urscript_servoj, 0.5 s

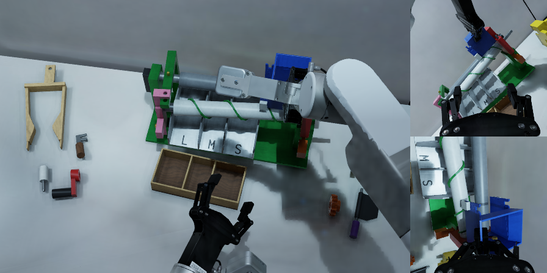R joints 89 18 -84 -58 5 33 54, 671 -65 201, 54 21 -82, 84 -1 55, 3. L joints -44 35 85 -112 -25 28 56, 486 5 171, 96 -29 -1, -23 -73 -64, 69. Camera 103 -15 1043, 48 8 -87, 15 -99 0
servoj([1.5451, 0.3179, -1.4600, -1.0049, 0.0934, 0.5830, 0.9406]) # right
rq_move(245) # right
servoj([-0.7738, 0.6064, 1.4820, -1.9605, -0.4403, 0.4911, 0.9741]) # left
rq_move(8) # left

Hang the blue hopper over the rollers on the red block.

servoj([1.5448, 0.3183, -1.4610, -1.0048, 0.0940, 0.5837, 0.9412]) # right
rq_move(192) # right
servoj([-0.7418, 0.6669, 1.4304, -1.9475, -0.5041, 0.4144, 0.9770]) # left
rq_move(190) # left
